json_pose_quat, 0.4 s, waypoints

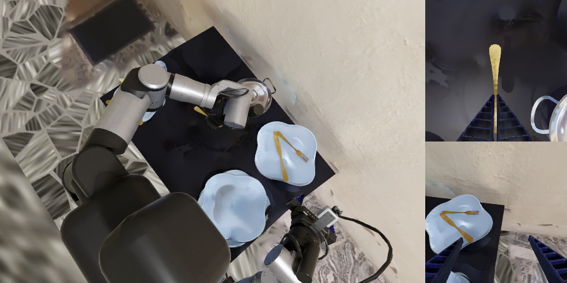R 433 -217 218, 80 14 -59, 14 -99 -4, 103. L 382 267 94, -12 38 -92, 96 26 -2, 6. Camera 164 -13 1098, 15 19 -97, 78 -62 0
{"right": {"position": [0.433, -0.217, 0.218], "rotation": [0.049, -0.889, -0.055, -0.452], "gripper": 0.103}, "left": {"position": [0.382, 0.267, 0.094], "rotation": [0.169, -0.595, -0.777, -0.118], "gripper": 0.006}}

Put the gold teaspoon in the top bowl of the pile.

{"left": {"position": [0.303, 0.393, 0.143], "rotation": [0.183, -0.551, -0.810, -0.089], "gripper": 0.000}}
